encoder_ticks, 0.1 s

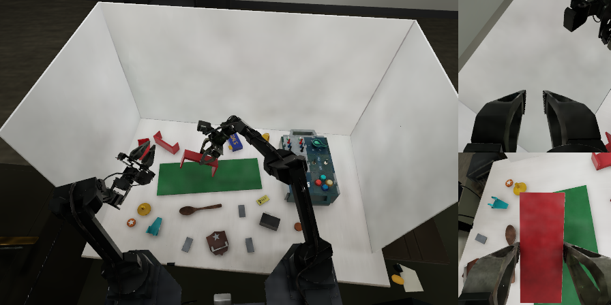R joints 22 42 -25 48 76 -73, 428 69 175, -27 69 -68, 94 2 -35, 56. L joints 16 12 55 46 -87 40, 413 248 295, 84 -50 21, -12 -55 -83, 20. Camera -167 -8 1059, 57 -4 -82, -6 -100 1
2303,2526,1763,2597,2912,1214,56,2232,2186,2670,2566,1060,2499,20

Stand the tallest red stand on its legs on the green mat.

2327,2519,1776,2474,2851,1229,15,2230,2185,2667,2566,1060,2497,20
